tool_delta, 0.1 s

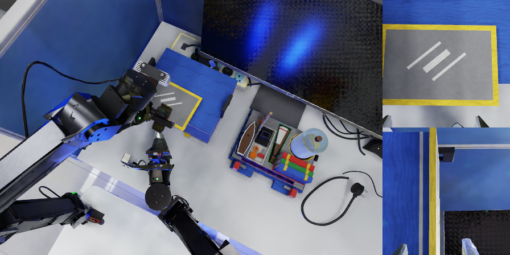R -91 691 178, -4 0 100, 0 -100 0, 37. L -98 586 226, 25 85 47, 88 0 -47, 59. Camera 828, 0 96 28, 100 0 0

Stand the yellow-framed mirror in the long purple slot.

R499499501500500500501 L500500500500500500501
